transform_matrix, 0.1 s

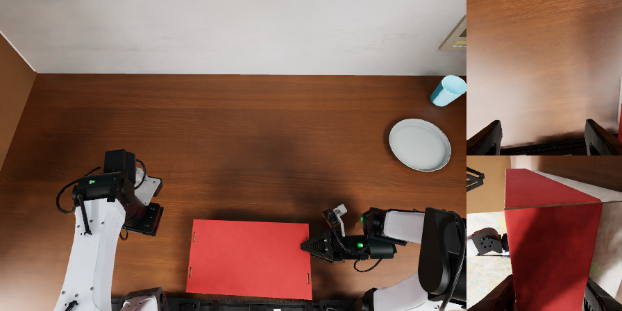R 156 -121 65, 1 95 -30, 0 -30 -95, 46. L 197 281 138, -1 0 -100, -18 -98 1, 58. Camera 42 55 868, 42 2 -91, 2 -100 -1
right matrix: 1.000 0.003 0.007 0.156 -0.006 -0.303 0.953 -0.121 0.005 -0.953 -0.303 0.065; gripper: 0.046
left matrix: 0.984 -0.177 -0.014 0.197 -0.177 -0.984 -0.003 0.281 -0.013 0.006 -1.000 0.138; gripper: 0.058

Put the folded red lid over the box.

right matrix: 1.000 -0.004 0.015 0.155 -0.015 -0.283 0.959 -0.120 0.001 -0.959 -0.283 0.065; gripper: 0.036
left matrix: 0.984 -0.177 -0.013 0.197 -0.177 -0.984 -0.003 0.281 -0.012 0.006 -1.000 0.138; gripper: 0.060
